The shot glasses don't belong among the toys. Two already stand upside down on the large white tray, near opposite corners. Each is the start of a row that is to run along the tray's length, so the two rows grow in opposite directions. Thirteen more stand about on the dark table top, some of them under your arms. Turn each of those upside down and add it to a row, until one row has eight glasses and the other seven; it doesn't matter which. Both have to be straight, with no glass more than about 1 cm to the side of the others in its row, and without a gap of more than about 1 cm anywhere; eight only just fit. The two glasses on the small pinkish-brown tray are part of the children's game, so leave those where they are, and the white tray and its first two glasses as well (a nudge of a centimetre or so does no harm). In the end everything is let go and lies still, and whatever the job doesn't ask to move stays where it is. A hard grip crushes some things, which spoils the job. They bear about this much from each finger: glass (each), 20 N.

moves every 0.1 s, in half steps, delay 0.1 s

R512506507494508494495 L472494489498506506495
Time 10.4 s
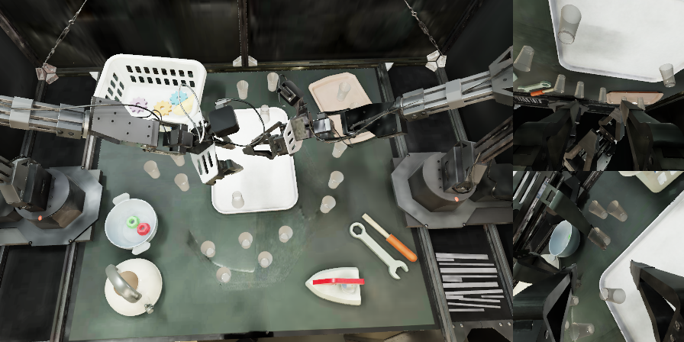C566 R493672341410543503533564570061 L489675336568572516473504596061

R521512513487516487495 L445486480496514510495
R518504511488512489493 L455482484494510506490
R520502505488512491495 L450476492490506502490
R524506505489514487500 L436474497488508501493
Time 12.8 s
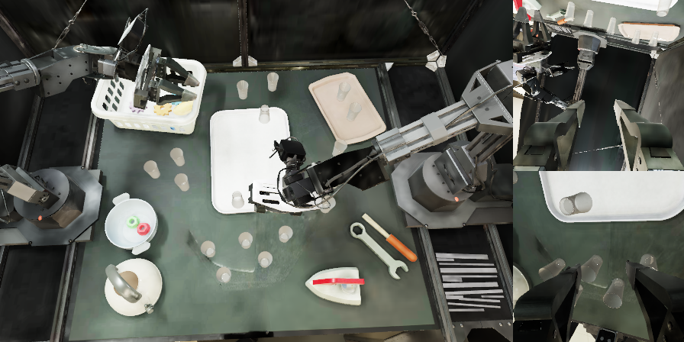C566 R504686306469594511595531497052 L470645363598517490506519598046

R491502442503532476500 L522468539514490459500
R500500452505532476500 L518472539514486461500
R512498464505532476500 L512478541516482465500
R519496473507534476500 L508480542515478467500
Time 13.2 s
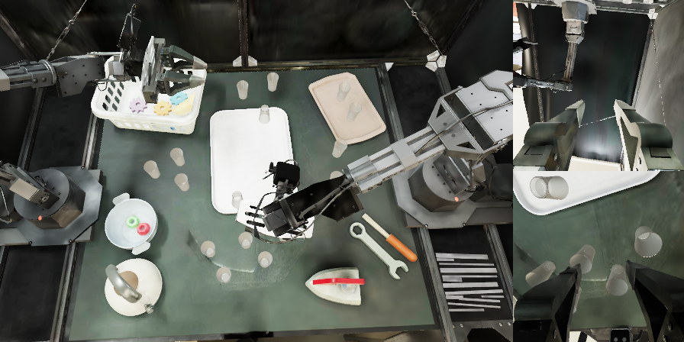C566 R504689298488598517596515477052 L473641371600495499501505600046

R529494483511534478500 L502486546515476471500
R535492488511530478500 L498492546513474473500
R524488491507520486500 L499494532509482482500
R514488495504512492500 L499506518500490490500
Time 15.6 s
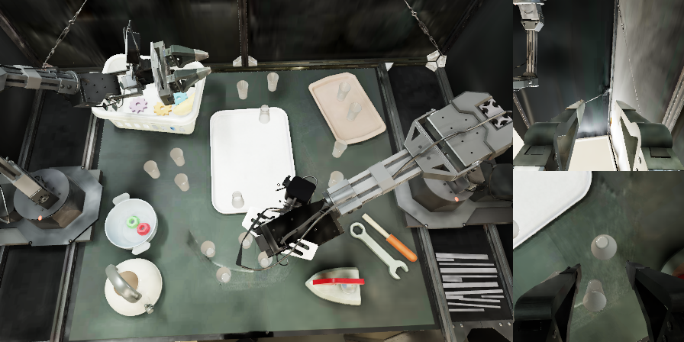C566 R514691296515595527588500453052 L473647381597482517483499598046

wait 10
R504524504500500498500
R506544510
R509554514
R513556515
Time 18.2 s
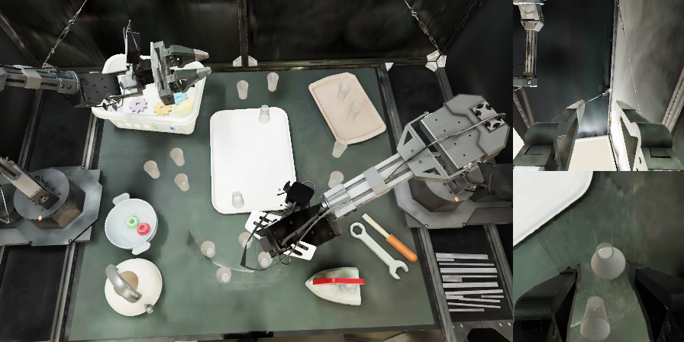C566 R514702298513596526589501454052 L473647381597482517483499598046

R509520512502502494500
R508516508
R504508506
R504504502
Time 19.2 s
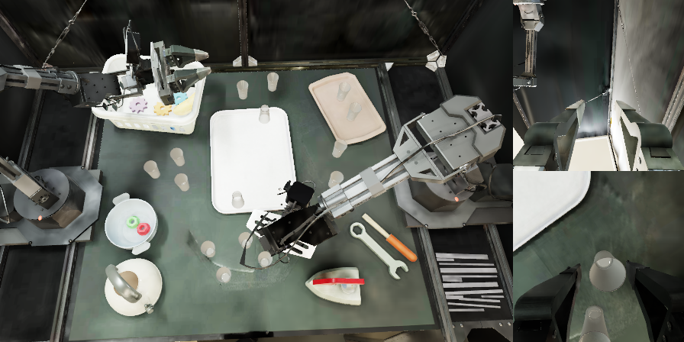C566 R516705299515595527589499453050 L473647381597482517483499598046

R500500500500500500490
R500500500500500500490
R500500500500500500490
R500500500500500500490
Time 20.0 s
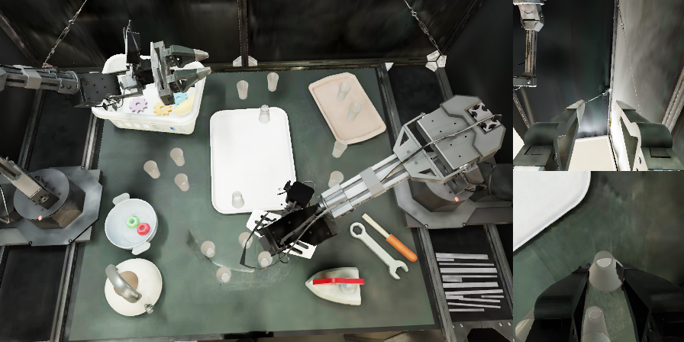C566 R516705299515595527589499453031 L473647381597482517483499598046

R500500498500500500495
R498482506502496510495
R495466512503494520505
R489446528504488534500
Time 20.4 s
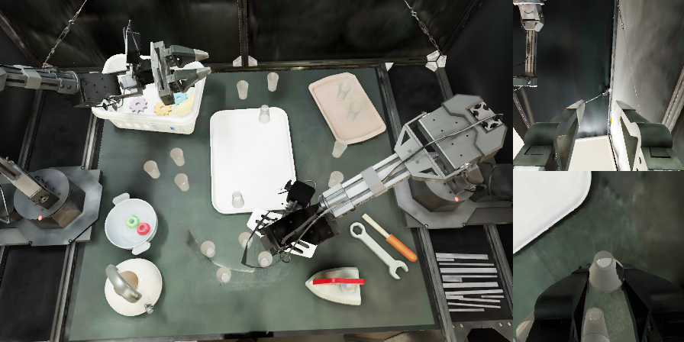C566 R516704301512595528589503454031 L473647381597482517483499598046

R484434539504482540500
R484432547504478540500
R484434555504476536500
R486448551503482528500
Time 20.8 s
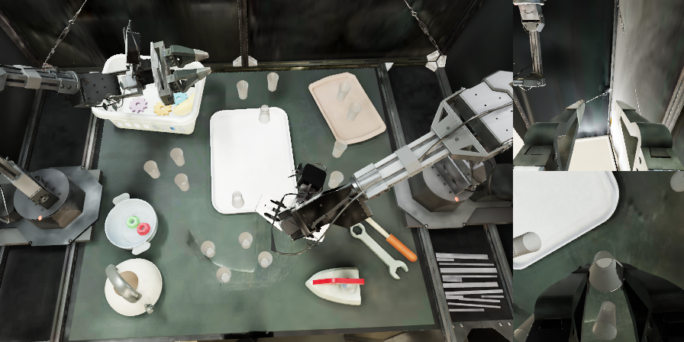C566 R514694309487594530590524464031 L473647381597482517483499598046

R483452559503482524500
R483452563503480524500
R481452569503478524500
R481454571503478524500
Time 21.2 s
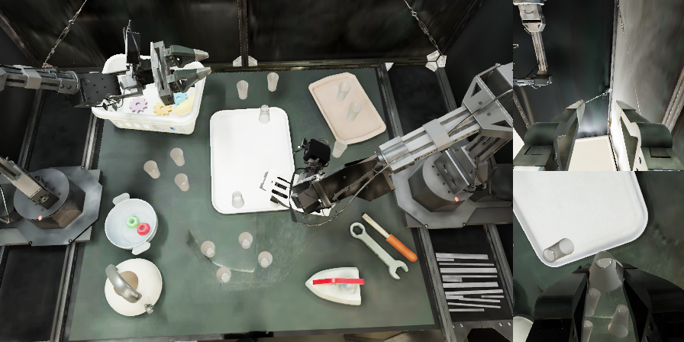C566 R511686320470591529589537473031 L473647381597482517483499598046

R481458573503478524500
R481456573501478524500
R486468549501484516500
R486468549501486516500
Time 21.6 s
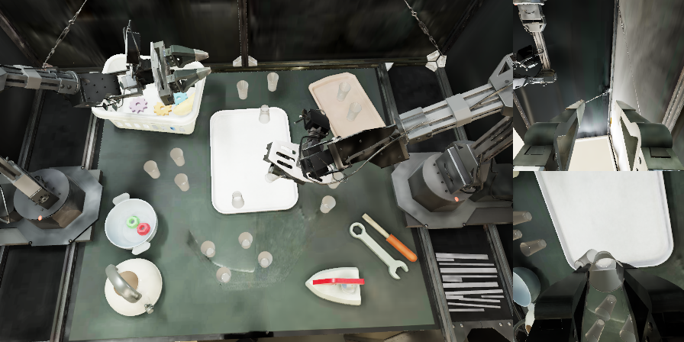C566 R509680332456586526585549483031 L473647381597482517483499598046

R484466553501480518500
R481460571499480520500
R486470551499488516500
R486470551497488516500
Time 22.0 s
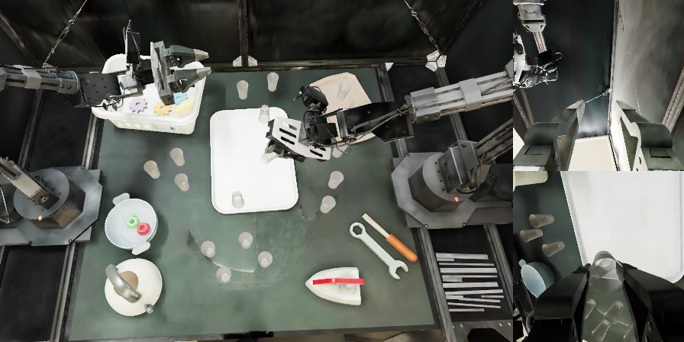C566 R507675343446582521582557491031 L473647381597482517483499598046

R484466553499482518500
R483466559499486520500
R483464563497488520500
R479460563495486522500
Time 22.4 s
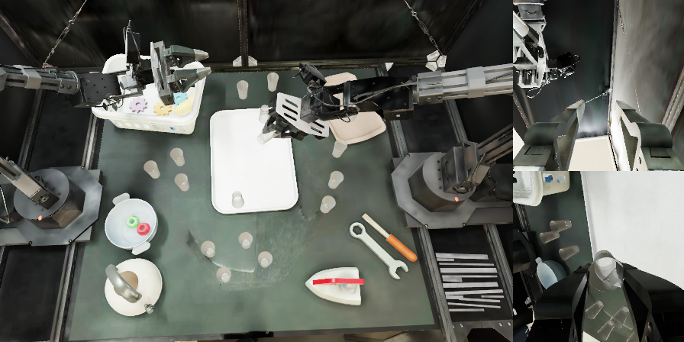C566 R505670351437577514577563500031 L473647381597482517483499598046

R484468547495492516500
R480458553495496520500
R473450557497490524500
R476456553497494520500
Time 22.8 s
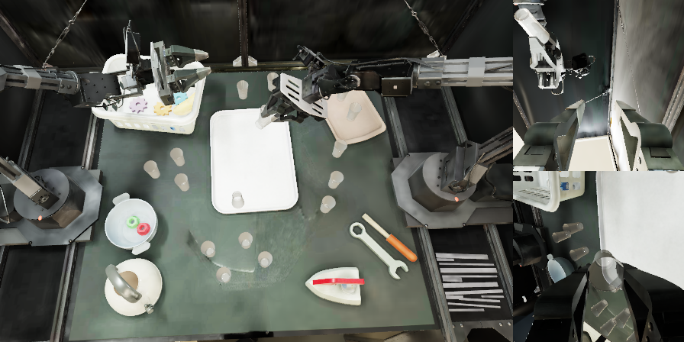C566 R504666360430571508571570504032 L473647381597482517483499598046

R477456561495496522500
R473450561497492526500
R473446571497494528500
R475446577494498534500
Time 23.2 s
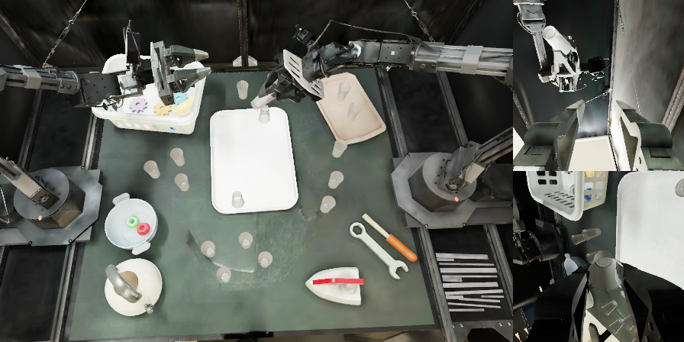C566 R502661371422562503563578505032 L473647381597482517483499598046

R475442577494500540500
R477450561494504534500
R480456551494510536500
R480458545498512540500
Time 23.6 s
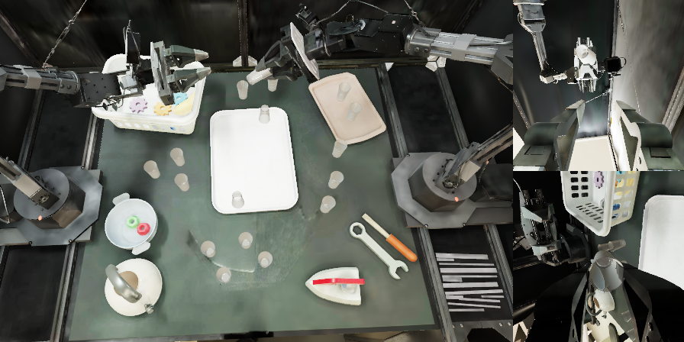C566 R499654381411546502546589501032 L473647381597482517483499598046

R487470533498518542500
R493482524496522542500
R495492512496518540500 L516498505500498500500
R496494508498514538500 L528498505
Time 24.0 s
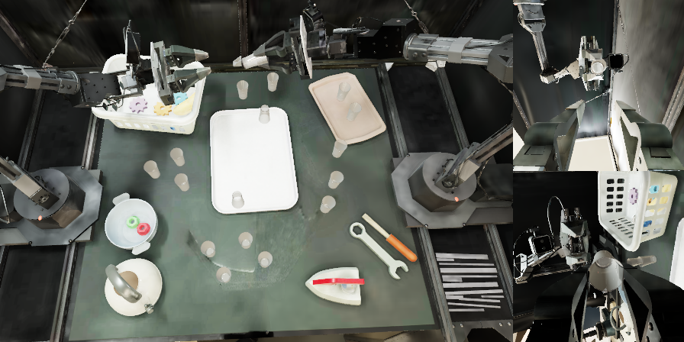C566 R498650386404523512523597499031 L473647382597482518482500598046

R494494500499508532500 L536500504
R486494497499504522500 L532502503
R478494491501500516500 L528500507
R475498487503498512500 L524500505
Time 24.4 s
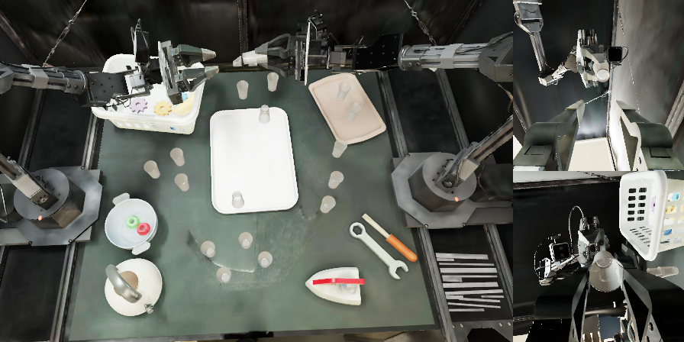C566 R497650387402509517509600497031 L478647382597482518482500598046

R477496487504496510500 L522498505
R476498489504496508500 L522500505
R476494491506496510500 L522500503
R476490491506496510500 L520498503
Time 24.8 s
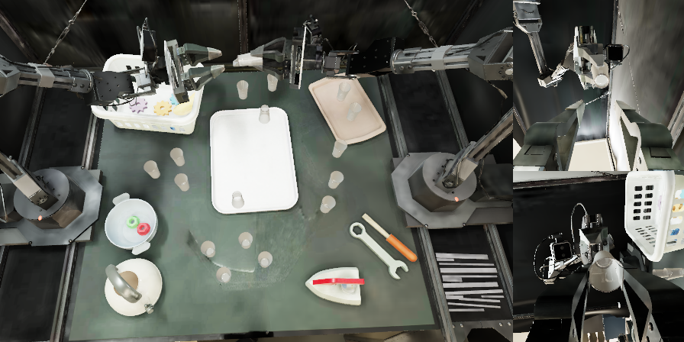C566 R495652386401505516505600496032 L481647383597482518481500598046

R482486491506498508500 L514500503
R486484493506498504500 L510500500
R488482493506498504500 L506498500
R488484495506498504500 L506498500
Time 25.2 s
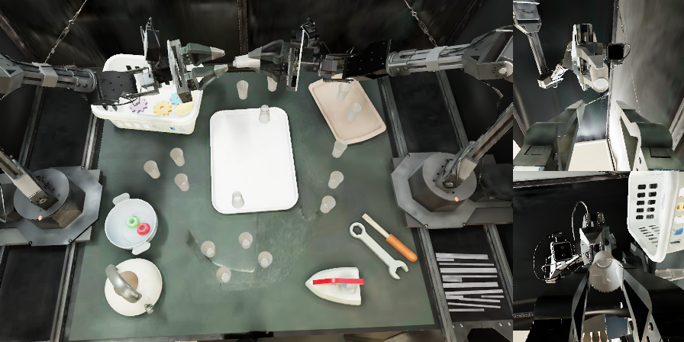C566 R494652386401504516503600496032 L482647383597482518481500598046

R488484495506498504500 L506498500
R490486496506498502500 L506498500
R494492498 L504500500
R498496500
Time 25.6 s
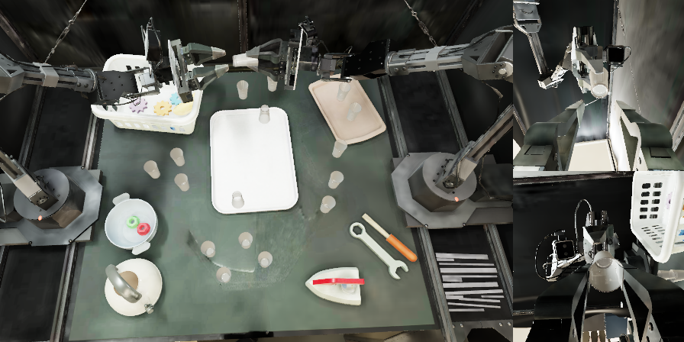C566 R493650385401502515502600499032 L483647383597482518482500598046

hold
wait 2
L512498503
L522502505
L526504505498500502500
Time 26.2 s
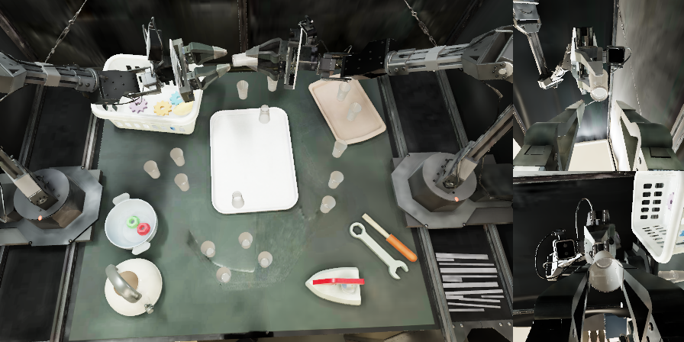C566 R493650385401502515502600499032 L485647384597482518482499598046

L522504505
L518504505
L516504505
L516502505
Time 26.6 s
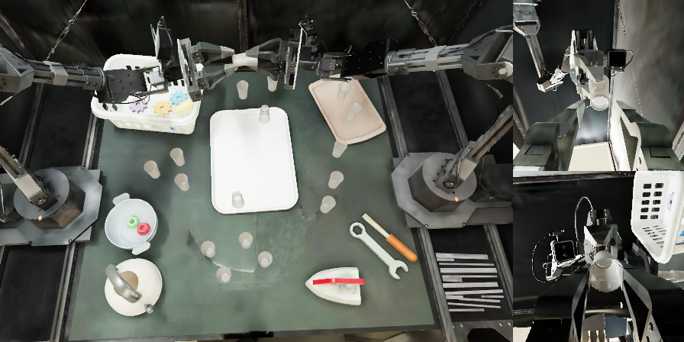C566 R493650385401502515502600499032 L488648384597483518482500598046

L516500505
L512502505
L506500504
hold
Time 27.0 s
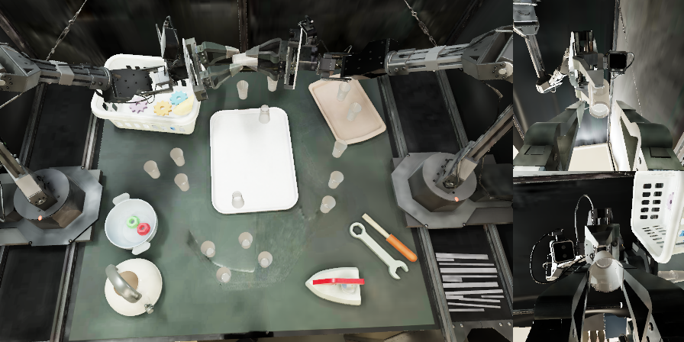C566 R493650385401502515502600499032 L490648385597483518482500598046

hold
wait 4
L500500500500500500495
L500498500500500500495
L500498500500500500490
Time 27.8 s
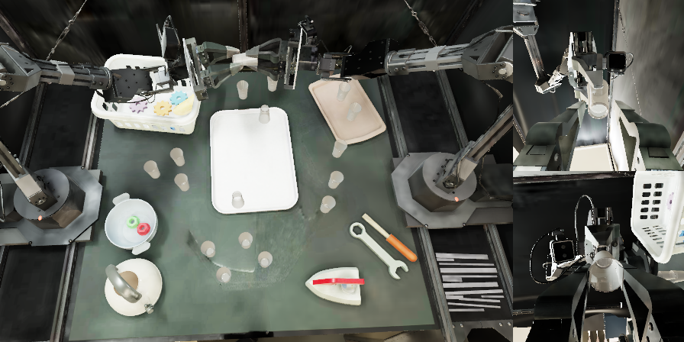C566 R493650385401502515502600499032 L490648385597483518482500598042

L500500498500500500490
L500500498500500500490
L500500498500500500490
L500500500500500500490
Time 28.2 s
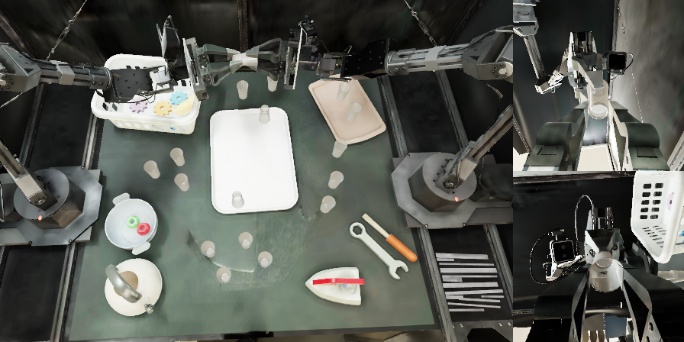C566 R493650385401502515502600499032 L490648385597483518482500598027

L500498500500500500490
L500500500500500500490
L500500500500500500495
L498498500500500500495
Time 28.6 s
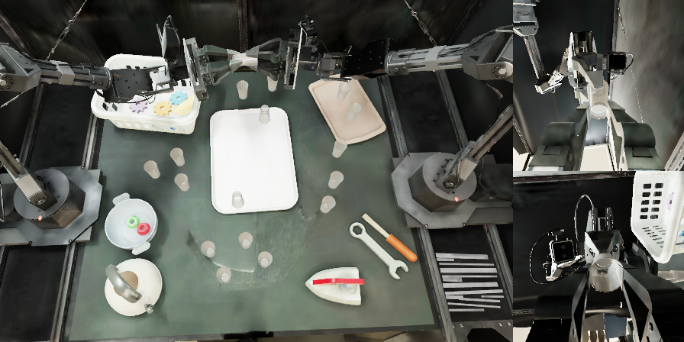C566 R493650385401502515502600499031 L491648385597483518482500598025

L500498500500500500495
L500500500500500500505
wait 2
R500500500500500500521
R500500498500498500521 L498500500
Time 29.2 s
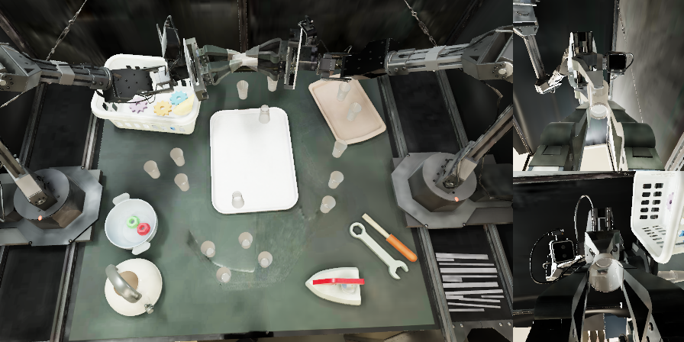C566 R493650385401502515502600499038 L491648385597483518482500598025

R518500503500500498513 L476500495494496504500
R534498506500500494500 L454500494490492508500
R542498508501502484500 L450500494479490515500
R540504508501504476500 L454504500471488523500
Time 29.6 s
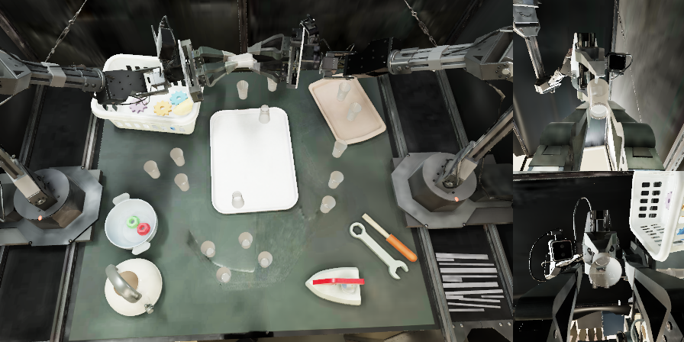C566 R496649386401505514505600500051 L486648383597488521479505598025

R538506506501504472500 L454508504469492529500
R538508504501504470500 L452510504469498531500
R544508508503504468500 L444512506472500535500
R546504510505504468500 L440508507476500535500
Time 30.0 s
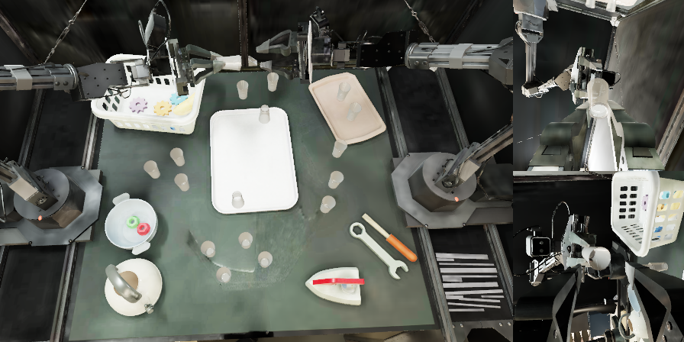C566 R501651386404522515523597499051 L479649382597510522476523594025

R547500514507504468500 L438504507478496537500
R549498516509504470500 L436504509480494537500
R549498518509504470500 L439504511484488537500
R549496520509504470500 L443504512486482535500
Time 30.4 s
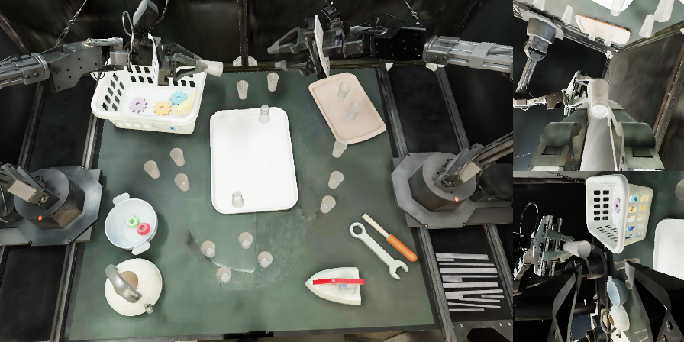C566 R509651387410539517540592500051 L469650381592535519469533589025

R545498524509504470500 L454504508489476534500
R541498524509502470500 L462504504491474532500
R535502526507502468500 L474506497493476528500
R531504525507504468500 L480506495495476526500
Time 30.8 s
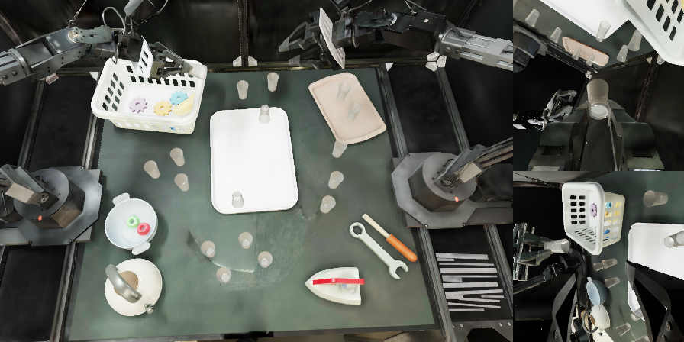C566 R516652389418555518556583502051 L461651380579554527449536578025

R521510529509504470500 L488510491495474524500
R513518529509504470500 L492508490497476522500
R499528526505504470500 L497512486497476522500
R487534519505502470500 L501512484495476520500
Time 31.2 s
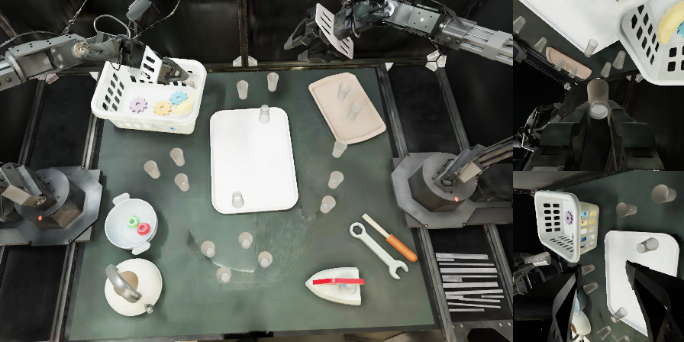C566 R519655394430568521571571503051 L459655377565568534431534564025

R475540517505500470500 L507518478493474522500
R469544519507500472500 L509524472491472522500
R459546518507500472500 L518534465491472524500
R453548518505502472500 L522536459489470524500
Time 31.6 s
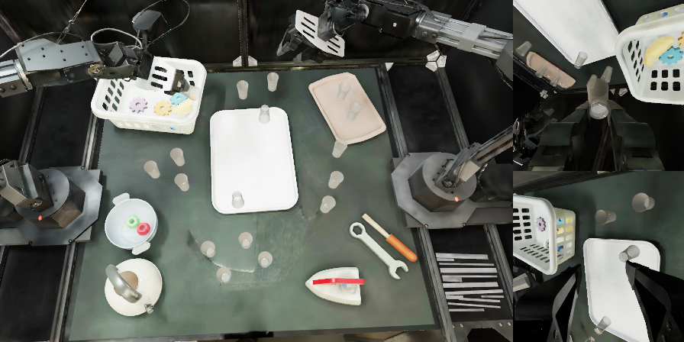C566 R515663397444580523582556504051 L459658370549578539416530546025

R447548516505502472500 L528538453487470523500
R443548514507500472500 L532540447485472523500
R441546513507500472500 L538540446485472523500
R441544511507500472500 L538540446483472521500
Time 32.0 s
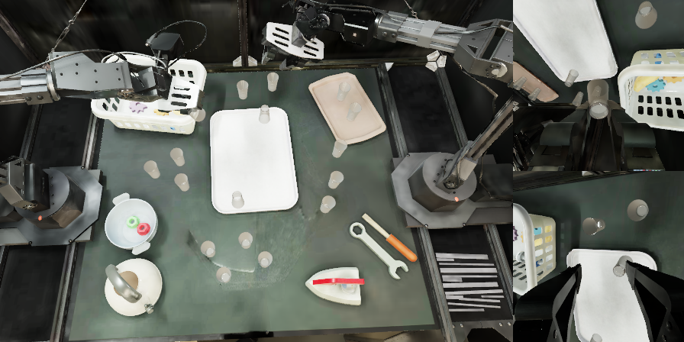C566 R506673399460588525592540504051 L464665359530588537405521525025

R458526506505500482500 L530528465489482516500
R460524504505502484500 L532528463487484513500
R456526508505504484500 L538532454485480515500
R462524504505502486500 L534530457487484513500
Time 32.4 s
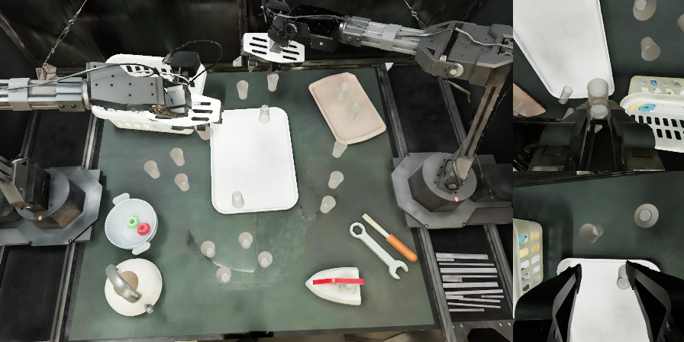C566 R499680401473593526596527504051 L469670351516594531401513510025

R462524500505500484500 L536534456485484515500
R462528502505502482500 L542538454481480515500
R466522502505502484500 L536534462485484513500
R470516499505502486500 L538536460487488511500
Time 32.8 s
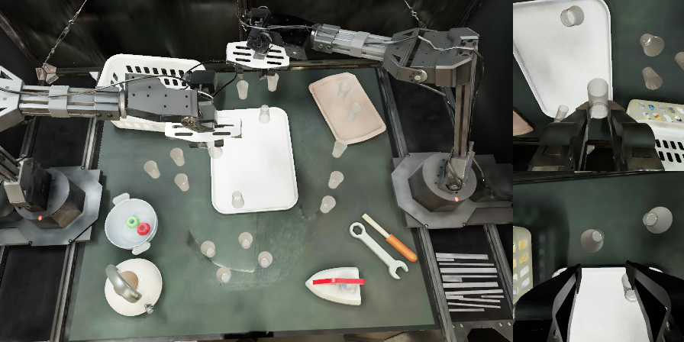C566 R494687401485595527599514504051 L475676342505597522400505500025

R474512501507502488500 L540540462490488510500
R478512501507502488500 L540542464492490508500
R482504501504502492500 L531532471494494506500
R484502501504502494500 L525530481
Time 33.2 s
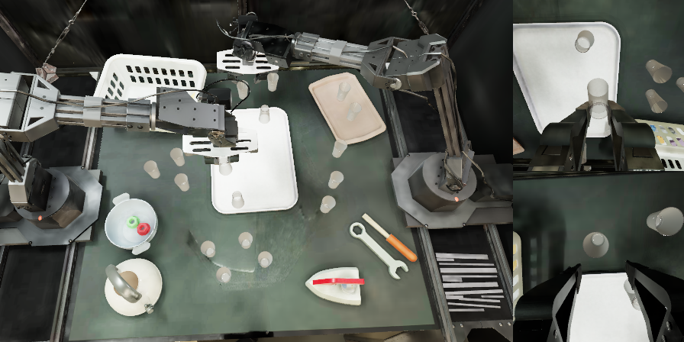C566 R491691402494596528600505504051 L481682336498599516400499494025

R488502499 L521528489
R488500499504502498500 L516528491
R490498500 L516524493
R490496498504502500500 L514520495
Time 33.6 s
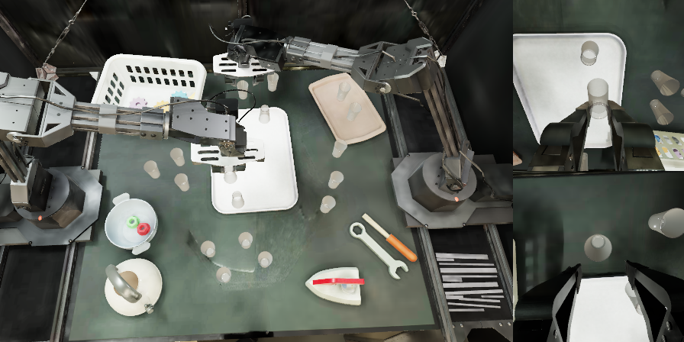C566 R491693402498596528600501504051 L483686333497599515400498493025

R490494500 L512516497
R488494497504500500500 L510516498
R488494499 L510518496
R490492500 L512516497
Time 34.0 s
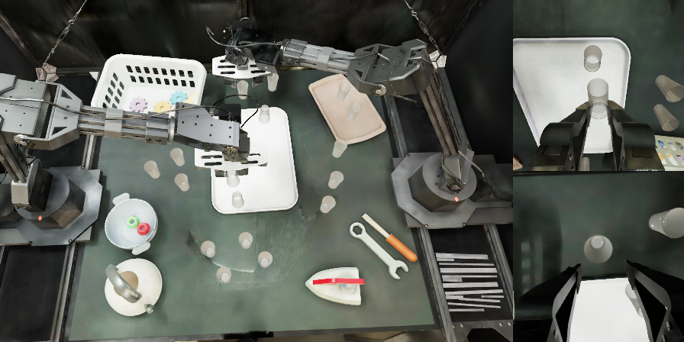C566 R491695402500596529600499504051 L485689332497599515400498493025

R490490500 L510510498
R490488500 L506506502
R490486500 L504504504
R490486500 L504502504
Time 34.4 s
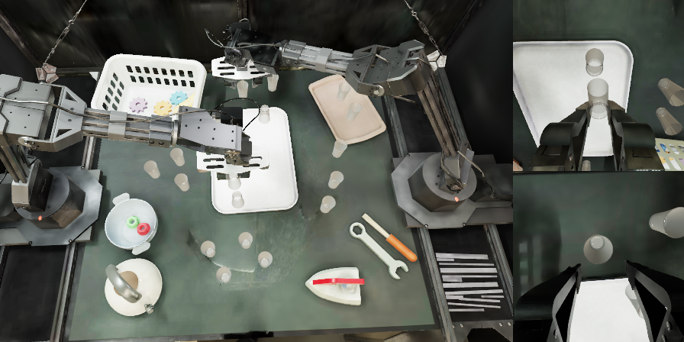C566 R490695402501596529600498504051 L485690332497599515400498494025

R492486500 L504502504
R492486500 L504502504
R494486498 L504502504
R498490498 L502502504
R498490500
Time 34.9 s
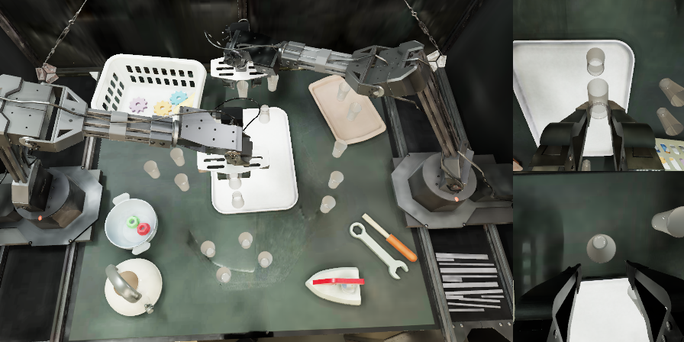C566 R490695402500596530600499504051 L486690332498599516400499493025

R498490500
R500494502
R500494502
hold
